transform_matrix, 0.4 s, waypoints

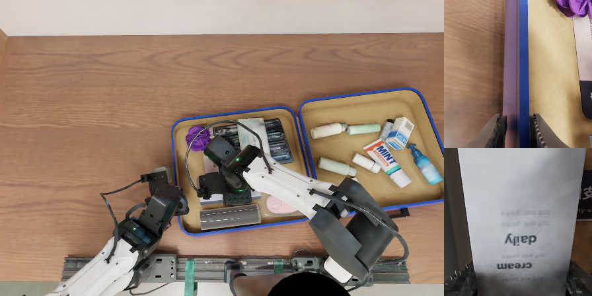R 199 9 56, -5 14 -99, 99 11 -4, 48. L 206 160 44, 64 -16 -75, 13 -94 31, 15. Camera 18 16 914, 34 2 -94, 1 -100 -2
right matrix: -0.105 0.993 -0.052 0.199 0.983 0.111 0.145 0.009 0.150 -0.035 -0.988 0.056; gripper: 0.048
left matrix: 0.757 0.131 0.640 0.206 0.295 -0.942 -0.157 0.160 0.583 0.308 -0.752 0.044; gripper: 0.015

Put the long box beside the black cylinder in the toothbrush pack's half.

right matrix: -0.123 0.991 -0.043 0.199 0.979 0.129 0.158 0.013 0.162 -0.023 -0.987 0.043; gripper: 0.041
left matrix: 0.755 0.139 0.641 0.206 0.306 -0.939 -0.157 0.160 0.580 0.314 -0.751 0.043; gripper: 0.008
